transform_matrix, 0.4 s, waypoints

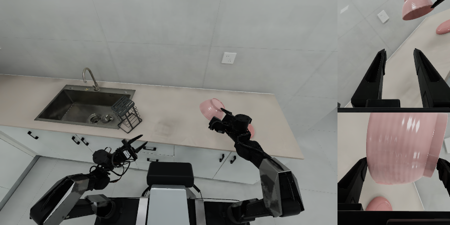R 402 -241 284, 90 29 -32, 42 -42 81, 82. L 242 134 302, 59 -79 17, -59 -57 -58, 33. Camera -97 -12 903, 64 4 -76, 4 -100 -2
right matrix: -0.099 0.416 0.904 0.402 0.860 -0.422 0.288 -0.241 0.501 0.806 -0.316 0.284; gripper: 0.082
left matrix: -0.552 -0.587 0.593 0.242 -0.240 -0.569 -0.787 0.134 0.799 -0.577 0.173 0.302; gripper: 0.033

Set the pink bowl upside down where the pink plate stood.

right matrix: 0.192 0.333 0.923 0.447 0.918 -0.395 -0.048 -0.384 0.348 0.856 -0.382 0.225; gripper: 0.042
left matrix: -0.551 -0.585 0.595 0.242 -0.242 -0.570 -0.785 0.137 0.799 -0.577 0.173 0.301; gripper: 0.035
